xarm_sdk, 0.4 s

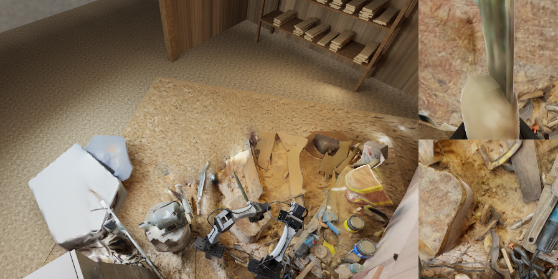R 275 -240 329, 47 -1 -88, -1 -100 0, 98. L 283 -51 110, 16 -7 -98, 58 -80 15, 27. Camera -429 22 1846, 57 23 -79, 37 -93 0
right.set_servo_cartesian([274.9, -240.1, 328.9, 179.8, -28.0, -0.8])
right.set_gripper_position(850)
left.set_servo_cartesian([283.3, -51.4, 110.0, 171.2, -5.2, 36.8])
left.set_gripper_position(231)

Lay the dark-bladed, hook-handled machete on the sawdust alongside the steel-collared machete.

right.set_servo_cartesian([274.9, -240.0, 329.0, 179.8, -28.0, -0.7])
left.set_servo_cartesian([302.3, -31.3, 146.8, 171.9, -4.5, 30.7])
left.set_gripper_position(0)
